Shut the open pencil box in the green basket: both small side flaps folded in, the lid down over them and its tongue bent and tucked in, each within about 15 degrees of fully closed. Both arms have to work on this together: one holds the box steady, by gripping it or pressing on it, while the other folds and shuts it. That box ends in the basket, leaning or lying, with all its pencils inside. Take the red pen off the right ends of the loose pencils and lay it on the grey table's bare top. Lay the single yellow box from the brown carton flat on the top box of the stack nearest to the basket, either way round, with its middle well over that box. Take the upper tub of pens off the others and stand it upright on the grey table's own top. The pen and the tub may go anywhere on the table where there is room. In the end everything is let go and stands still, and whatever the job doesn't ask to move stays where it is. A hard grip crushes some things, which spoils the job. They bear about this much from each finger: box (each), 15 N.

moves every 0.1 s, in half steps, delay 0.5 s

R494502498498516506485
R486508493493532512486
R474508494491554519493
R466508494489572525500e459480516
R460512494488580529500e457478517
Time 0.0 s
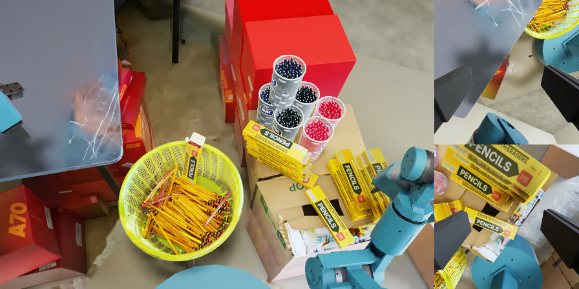C560 R604708326505597523572512432072e574699282 L394649345498600500568502427072e354632329

R461516492488584531500
R458528494490586533500
R456538497494586532500
R460562494500584530500
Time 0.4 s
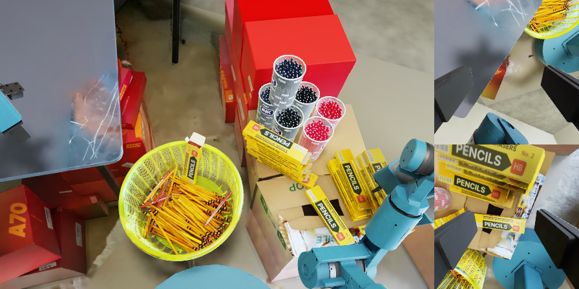C560 R601709325502598519544516412059e569696285 L394649345498600500568502427072e354632329

R463584492504584530500
R465604488506578528500
R467614490509574523500
R475596485505556518500e501544348
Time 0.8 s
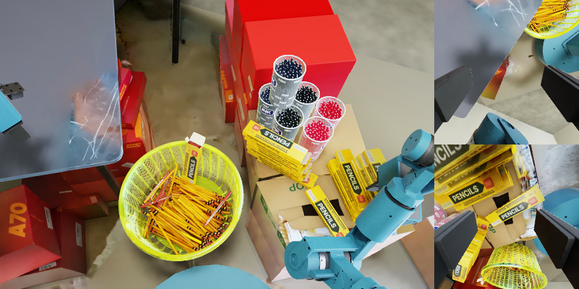C560 R594712326490598516477514404059e561694284 L394649345498600500568502427072e354632329

R481574481503538514500e503524386
R491540488500518506500
R495518484
R500506494
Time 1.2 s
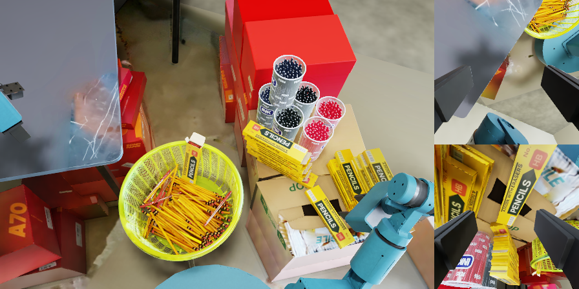C560 R587729328483593533422508438059e560705263 L394649345498600500568502427072e354632329

R500506494
R500506494
R500506494
R500504496
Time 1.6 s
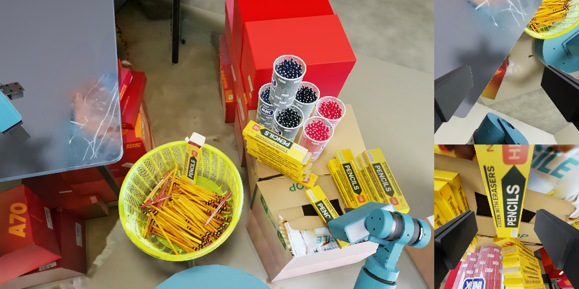C560 R583741326484590540409502458059e559710242 L394649345498600500568502427072e354632329

hold
R496522506
R493542516
R491546515e533512474
R493542510e544514471
R500534502
R500524500
R500512500500498500495e525506489
R500504500500498500495e526506493
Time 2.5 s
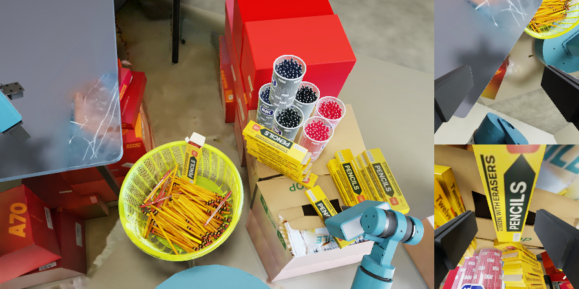C560 R582745329484590540409502458059e560711241 L394649345498600500568502427072e354632329

R502502498500500500495
R500500498500500500495
R500500498500500500495
R500502500500500500495
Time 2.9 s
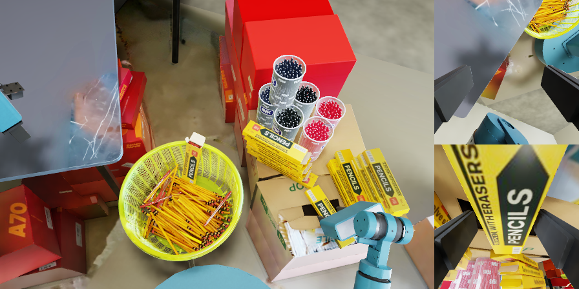C560 R581751330483590540410502457058e565712237 L394649345498600500568502427072e354632329

R500502500500500500495
hold
hold
hold
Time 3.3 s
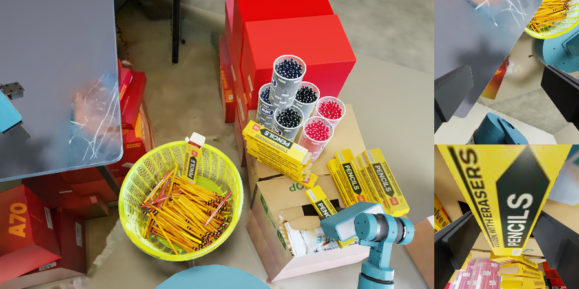C560 R581752330483590540410502457051e568713236 L394649345498600500568502427072e354632329

hold
hold
hold
hold
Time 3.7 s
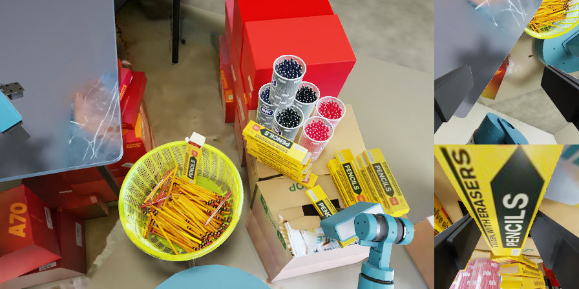C560 R581752330483590540410502457047e568713236 L394649345498600500568502427072e354632329

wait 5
R504472494
R507444488
R505406490500496500500e538504540
R506380492500494500500e552500567
R510372495504492498500
R506370498504492500500
R487394521502490502500
R465416548504486504500
R450454573504478500500e520472573
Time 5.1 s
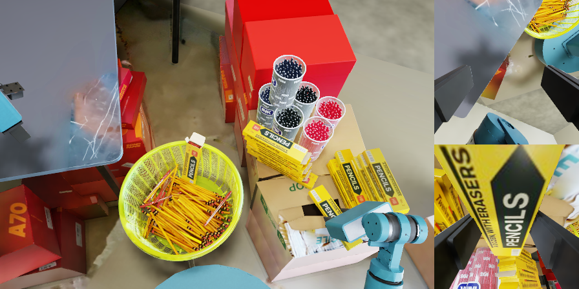C560 R581739326482591537411500455047e571712242 L394649345498600500568502427072e354632329

R431482594504472500500e523478555
R428500598500472500500
R426504604500472502500
R424510605502472502500
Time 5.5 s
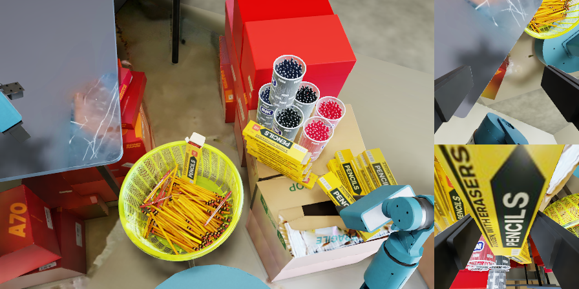C560 R581715327479591537414501449047e572707264 L394649345498600500568502427072e354632329

R424512603502474500500e525466557
R424514601500476500500e530460562
R430518602500476498500
R443514583500480500500
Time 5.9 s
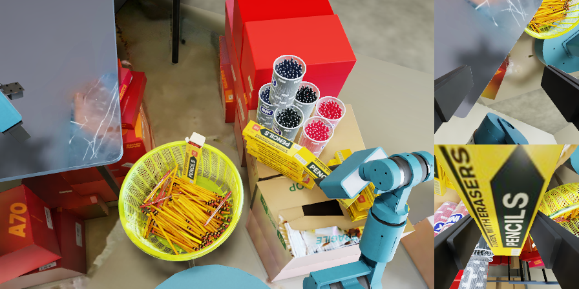C560 R566712347472590533426501433047e574701277 L394649345498600500568502427072e354632329

R456510565500484500500
R476504533502492500500e515478525
R494498508e516496507
R504500502
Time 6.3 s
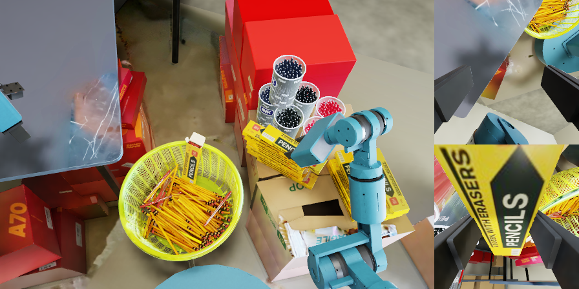C560 R549715369465589528440501420047e576694289 L394649345498600500568502427072e354632329

R500500500
hold
R500516492
R499532484
